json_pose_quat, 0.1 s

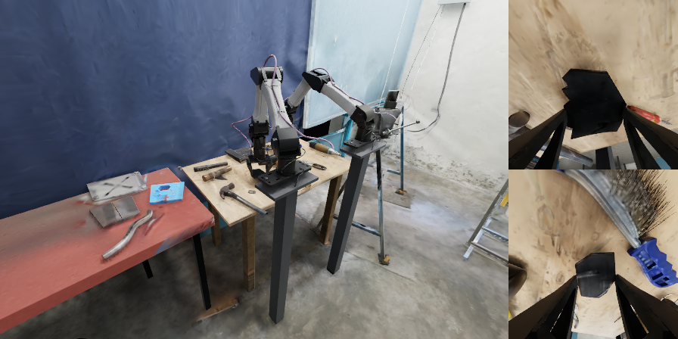R 450 -225 46, -3 -1 -100, 36 -93 0, 50. L 295 122 49, -2 1 -100, -47 -88 0, 73. Camera -487 746 646, 69 -52 -50, -60 -80 0
{"right": {"position": [0.450, -0.225, 0.046], "rotation": [0.000, 0.983, 0.184, -0.014], "gripper": 0.050}, "left": {"position": [0.295, 0.122, 0.049], "rotation": [0.002, -0.970, 0.242, 0.009], "gripper": 0.073}}

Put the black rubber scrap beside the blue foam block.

{"right": {"position": [0.437, -0.201, 0.089], "rotation": [-0.001, 0.984, 0.175, -0.012], "gripper": 0.007}, "left": {"position": [0.294, 0.159, 0.082], "rotation": [0.002, -0.974, 0.226, 0.009], "gripper": 0.032}}
